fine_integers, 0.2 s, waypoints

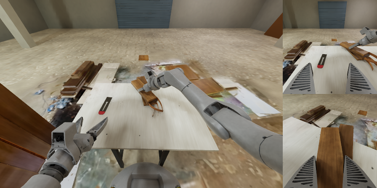R 741 13 75, 62 35 -70, 50 -87 0, 84. L 346 257 203, 93 -1 -36, -1 -100 0, 112. Base. Camera 54 24 629, 75 1 -67, 0 -100 -1
74081,1349,7546,-26373,-7043,-11002,8416,34598,25744,20284,25894,-121,17739,11167,0,0,0

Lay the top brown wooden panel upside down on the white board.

73784,1226,7887,-26452,-7106,-10904,4366,34921,25437,19997,25862,-60,17437,11162,0,0,-2
